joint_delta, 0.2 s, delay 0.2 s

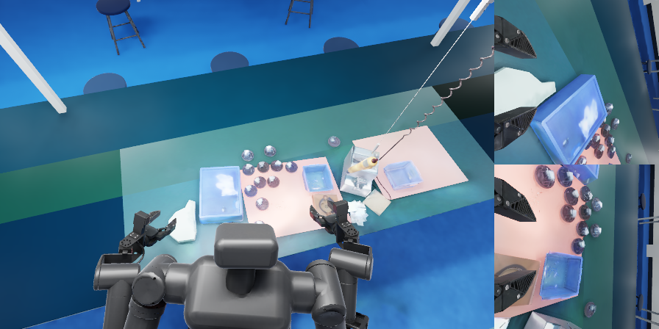R joints 24 -16 -28 -155 -4 71 43, 381 -307 162, 76 28 -59, 35 -94 2, 72. L joints 54 14 46 -157 26 47 -36, 277 325 151, 76 -29 -58, -35 -94 1, 73. Camera -90 -11 1272, 50 2 -87, 8 -100 2

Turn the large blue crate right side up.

R444373569588440429569436 L453647484628527420405487
